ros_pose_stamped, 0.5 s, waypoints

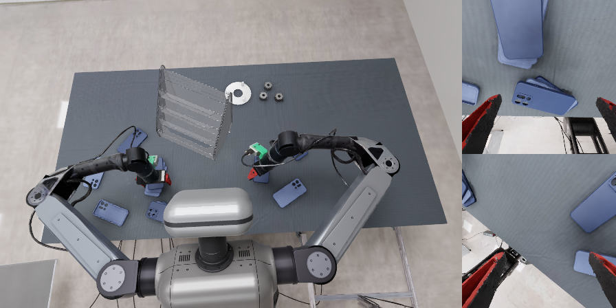R 310 -161 204, -12 33 -94, 48 -81 -34, 81. L 309 249 142, -14 -3 -99, -1 -100 3, 98. Camera 79 -44 1141, 32 -2 -95, -8 -100 -1
right_pose: {position: {x: 0.3098, y: -0.1613, z: 0.2038}, orientation: {x: -0.950, y: -0.257, z: 0.014, w: 0.177}}
right_gripper: {position: 0.0812}
left_pose: {position: {x: 0.3093, y: 0.2486, z: 0.1419}, orientation: {x: 0.997, y: -0.004, z: -0.071, w: 0.015}}
left_gripper: {position: 0.0984}

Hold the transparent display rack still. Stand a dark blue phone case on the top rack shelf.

right_pose: {position: {x: 0.4500, y: -0.1368, z: 0.2624}, orientation: {x: -0.885, y: -0.317, z: -0.131, w: 0.315}}
right_gripper: {position: 0.0796}
left_pose: {position: {x: 0.4249, y: 0.2965, z: 0.1049}, orientation: {x: 0.996, y: 0.027, z: -0.084, w: 0.004}}
